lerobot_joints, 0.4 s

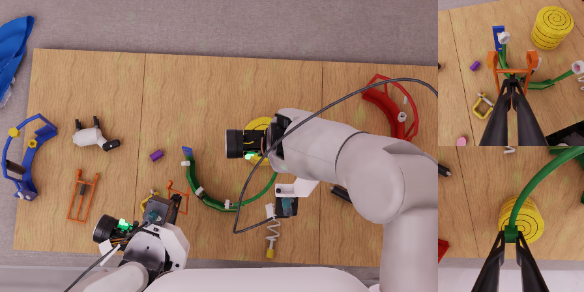R joints -108 -9 140 13 -9 34 -28, 285 -69 133, -2 -1 -100, 4 100 -1, 11. L joints -5 43 -47 -37 -28 36 36, 223 89 134, 73 -33 -60, -38 -92 5, 4. Camera 141 26 1058, 18 0 -98, -3 -100 0
{"right_j1.pos": -108.3, "right_j2.pos": -9.3, "right_j3.pos": 140.5, "right_j4.pos": 12.7, "right_j5.pos": -9.1, "right_j6.pos": 34.1, "right_j7.pos": -27.6, "right_grip.pos": 27, "left_j1.pos": -4.9, "left_j2.pos": 42.6, "left_j3.pos": -47.1, "left_j4.pos": -36.8, "left_j5.pos": -28.0, "left_j6.pos": 35.7, "left_j7.pos": 35.8, "left_grip.pos": 10}

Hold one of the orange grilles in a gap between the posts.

{"right_j1.pos": -108.3, "right_j2.pos": -9.3, "right_j3.pos": 140.5, "right_j4.pos": 12.7, "right_j5.pos": -9.1, "right_j6.pos": 34.1, "right_j7.pos": -27.6, "right_grip.pos": 0, "left_j1.pos": 2.4, "left_j2.pos": 37.4, "left_j3.pos": -46.9, "left_j4.pos": -31.8, "left_j5.pos": -20.9, "left_j6.pos": 30.3, "left_j7.pos": 21.6, "left_grip.pos": 0}
